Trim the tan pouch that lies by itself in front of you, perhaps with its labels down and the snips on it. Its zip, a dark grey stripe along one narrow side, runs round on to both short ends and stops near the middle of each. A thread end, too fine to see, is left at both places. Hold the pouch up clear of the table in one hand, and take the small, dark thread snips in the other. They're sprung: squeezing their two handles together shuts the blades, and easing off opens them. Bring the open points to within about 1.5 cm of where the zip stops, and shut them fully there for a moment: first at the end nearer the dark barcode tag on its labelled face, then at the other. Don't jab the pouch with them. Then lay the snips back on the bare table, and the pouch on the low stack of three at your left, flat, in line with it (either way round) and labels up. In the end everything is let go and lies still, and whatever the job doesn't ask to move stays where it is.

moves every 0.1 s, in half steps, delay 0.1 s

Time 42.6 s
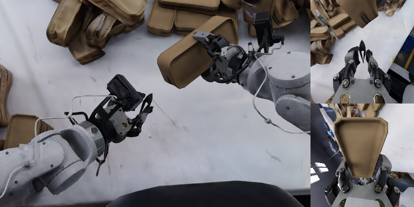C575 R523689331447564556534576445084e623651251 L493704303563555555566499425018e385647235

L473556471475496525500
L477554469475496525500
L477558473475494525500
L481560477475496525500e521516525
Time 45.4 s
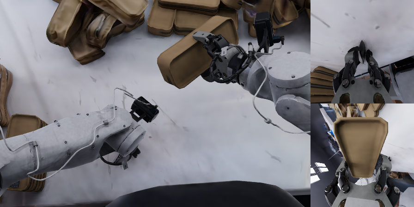C575 R523689331447564556534576445084e623651251 L480761288500600500576500435018e416661257

hold
L500502498500500500529
L500502500500500500529
L500502500500500500518
hold
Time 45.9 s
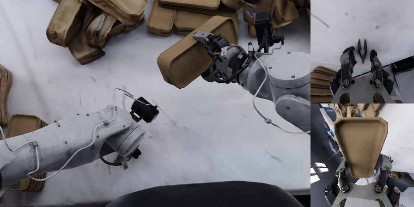C575 R523689331447564556534576445084e623651251 L480761288500600499576500435046e416661257

hold
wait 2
R498500498504496500490 L500484500
R496498496508492502490 L500466500
R496502490510488502490 L502444506500500498500
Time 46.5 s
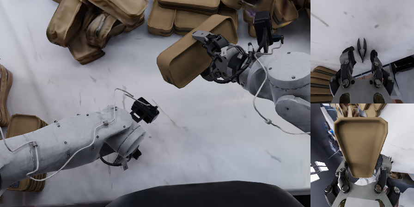C575 R522688331445561557535578449084e624651250 L480758287500600499576500435046e414660257

R495506486514484503490 L502430510500498494500
R495510486512484503490 L501434512502498494500
R495512484512484503490 L505436518500500490500
R495510486514482505490 L511432523499500484500
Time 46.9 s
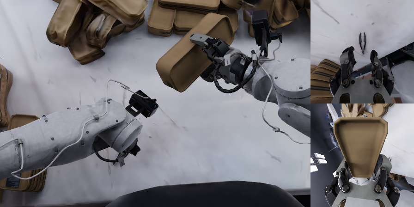C575 R520686330437553557537585462084e626651247 L481746289505600498576495435046e410654257

R495512484512482505490 L509428530499498482500
R497512486512482503490 L509430530497498480540
R497512486514482503490 L509430532499498478540
R497512486514484503490 L508430534499498476540
